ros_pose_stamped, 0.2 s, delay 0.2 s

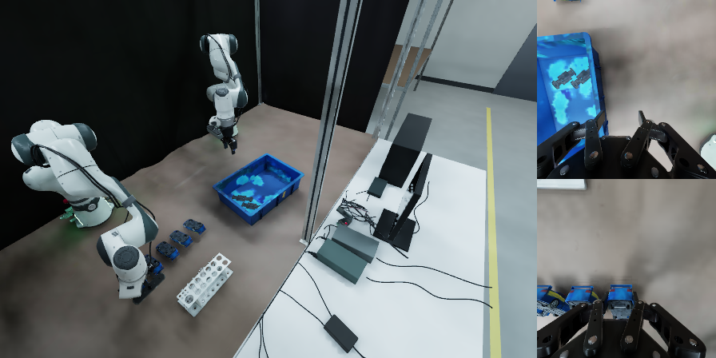R 531 -605 45, -37 0 -93, 0 -100 0, 49. L 367 153 214, 0 0 -100, -97 23 0, 70. Camera 1220 -664 1020, -43 61 -67, 82 58 0
right_pose: {position: {x: 0.5308, y: -0.6051, z: 0.0450}, orientation: {x: 0.982, y: 0.000, z: -0.188, w: 0.001}}
right_gripper: {position: 0.0492}
left_pose: {position: {x: 0.3669, y: 0.1527, z: 0.2142}, orientation: {x: -0.622, y: 0.783, z: 0.001, w: 0.001}}
left_gripper: {position: 0.0698}

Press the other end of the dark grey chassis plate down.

right_pose: {position: {x: 0.5276, y: -0.6104, z: 0.0420}, orientation: {x: 0.982, y: 0.005, z: -0.191, w: 0.000}}
right_gripper: {position: 0.0661}
left_gripper: {position: 0.0701}
